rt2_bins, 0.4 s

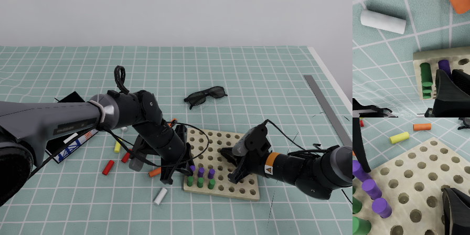R 331 -113 25, 58 60 -55, 72 -70 -1, 0. L 277 -9 45, -12 -47 -87, 97 -26 1, 11. Camera 25 32 554, 63 -2 -78, -2 -100 2

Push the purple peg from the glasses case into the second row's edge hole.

0 128 128 128 128 128 128 255 127 127 125 129 130 127 255
